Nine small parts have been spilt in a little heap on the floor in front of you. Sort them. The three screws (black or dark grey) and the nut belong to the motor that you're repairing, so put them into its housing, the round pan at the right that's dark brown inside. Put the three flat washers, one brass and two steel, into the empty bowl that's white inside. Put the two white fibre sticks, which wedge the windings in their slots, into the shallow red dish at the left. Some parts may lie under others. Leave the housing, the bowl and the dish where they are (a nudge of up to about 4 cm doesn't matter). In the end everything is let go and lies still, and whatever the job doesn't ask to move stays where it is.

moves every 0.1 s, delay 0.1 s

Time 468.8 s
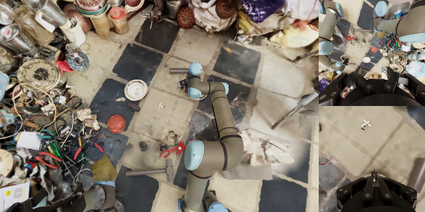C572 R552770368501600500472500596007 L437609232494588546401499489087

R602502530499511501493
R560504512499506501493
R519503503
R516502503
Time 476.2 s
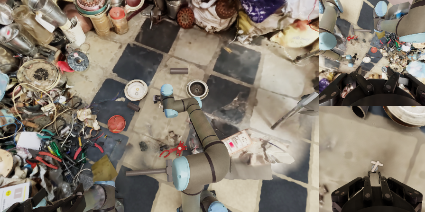C572 R509784340500600500511500599026 L437609232494588546401499489087

R499504499
R500505499
R500504499
R500505499
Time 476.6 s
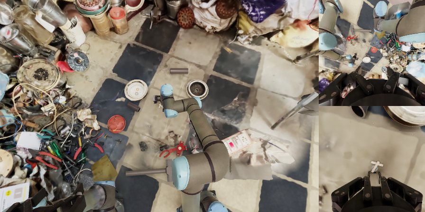C572 R509786340500600500511500599026 L437609232494588546401499489087

R499504499
R499503499
R500502499
hold
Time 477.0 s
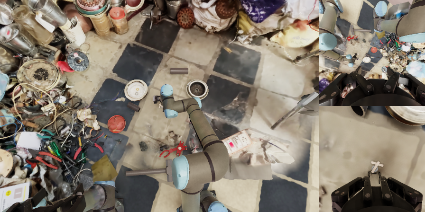C572 R509787340500600499511501599026 L437609232494588546401499489087

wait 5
R499500500500500500489
R499500500500500500489
R500500500500500500489
hold
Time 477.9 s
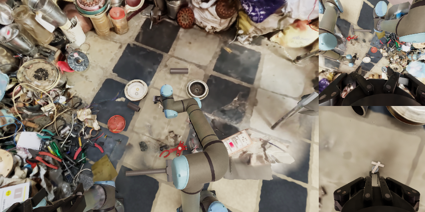C572 R509787340500600499511501599017 L437609232494588546401499489087

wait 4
R500493500
R500486500
R508473505
R517465510
